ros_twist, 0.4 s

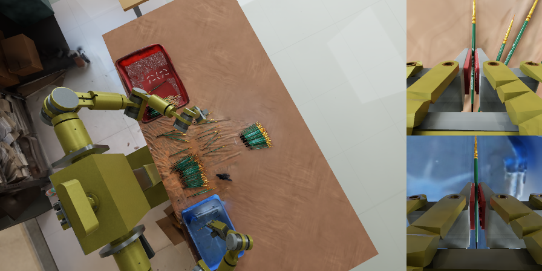R 257 -422 37, -45 14 -88, -10 97 20, 4. L 529 168 18, 22 1 -98, 8 -100 1, 4. Camera 426 -26 1287, 4 7 -100, 89 -46 0

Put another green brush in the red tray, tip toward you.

right_twist: {linear: {x: -0.002, y: -0.001, z: 0.000}, angular: {x: 0.00, y: 0.01, z: 0.00}}
right_gripper: {position: 0.018}
left_twist: {linear: {x: 0.002, y: -0.005, z: 0.003}, angular: {x: -0.01, y: -0.01, z: -0.01}}
left_gripper: {position: 0.000}
